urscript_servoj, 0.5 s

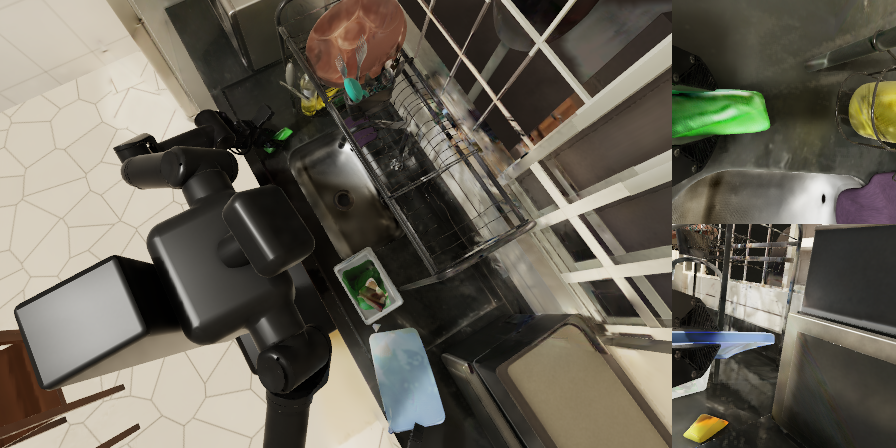R joints 48 -47 -53 -64 -58 60 91, 156 -577 251, 78 59 -22, -5 -29 -96, 11. L joints 45 34 26 -108 45 35 2, 241 511 25, 53 11 -84, 19 -98 -1, 38. Camera 118 -183 1310, 12 21 -97, 87 -49 0
servoj([0.8319, -0.8180, -0.9201, -1.1209, -1.0117, 1.0483, 1.5921]) # right
rq_move(229) # right
servoj([0.7914, 0.5894, 0.4560, -1.8932, 0.7895, 0.6159, 0.0268]) # left
rq_move(161) # left

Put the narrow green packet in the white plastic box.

rq_move(255) # right
servoj([0.8504, 0.5905, 0.5474, -2.0076, 0.8529, 0.6994, 0.0559]) # left
rq_move(255) # left
